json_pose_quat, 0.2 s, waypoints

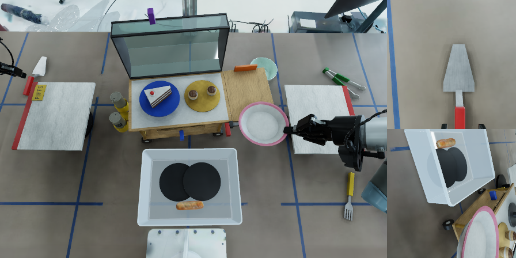R 385 -314 225, 28 67 -68, 29 62 73, 3. L 703 674 85, 28 -6 -96, -23 -97 0, 40. Camera 177 -26 811, 35 -1 -94, -2 -100 0
{"right": {"position": [0.385, -0.314, 0.225], "rotation": [0.071, 0.191, 0.898, 0.391], "gripper": 0.003}, "left": {"position": [0.703, 0.674, 0.085], "rotation": [0.015, 0.983, -0.114, 0.146], "gripper": 0.040}}

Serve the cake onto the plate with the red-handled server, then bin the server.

{"right": {"position": [0.489, -0.294, 0.222], "rotation": [0.083, 0.174, 0.889, 0.415], "gripper": 0.000}, "left": {"rotation": [0.014, 0.983, -0.113, 0.145]}}
